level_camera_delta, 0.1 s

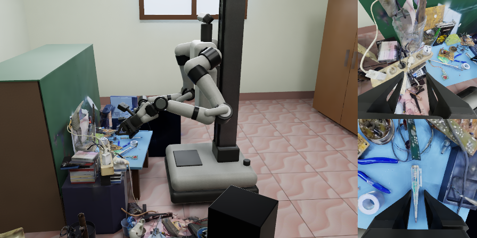R -309 814 1910, -36 93 -6, -17 0 99, 28. L -274 589 1439, -75 61 25, 31 0 95, 50. Base. Camera 830, 0 34 94, 100 0 0

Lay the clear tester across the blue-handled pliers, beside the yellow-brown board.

R499499500500500500499 L500500500500500500502 B500500500
